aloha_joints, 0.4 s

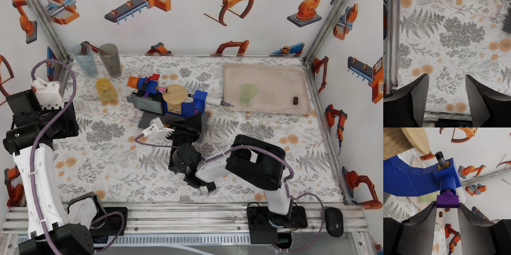R joints 69 114 50 81 75 -86, 296 -24 198, 99 -12 7, -11 -34 93, 29. L joints 23 54 61 -53 12 14, 237 376 234, 71 6 -71, 9 -100 0, 51. Camera -172 7 954, 49 -2 -87, -1 -100 2
[0.406, 0.946, 1.068, -0.932, 0.203, 0.249, 0.54, 1.198, 1.992, 0.872, 1.413, 1.310, -1.495, 0.31]

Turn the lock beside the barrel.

[0.406, 0.946, 1.068, -0.932, 0.203, 0.249, 0.55, 1.195, 1.992, 0.870, 1.412, 1.308, -1.491, 0.49]
